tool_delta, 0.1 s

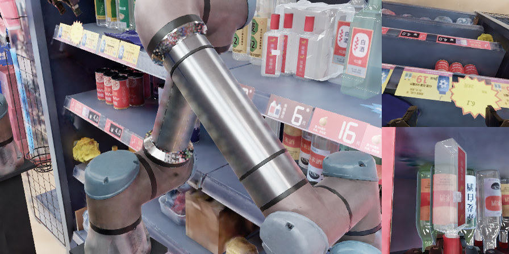R 373 457 747, 43 9 90, -90 -1 43, 21. L -416 217 1475, 35 87 36, -75 3 67, 88. Camera 947, 0 40 92, 100 0 0

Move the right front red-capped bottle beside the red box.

R509499500500500500479
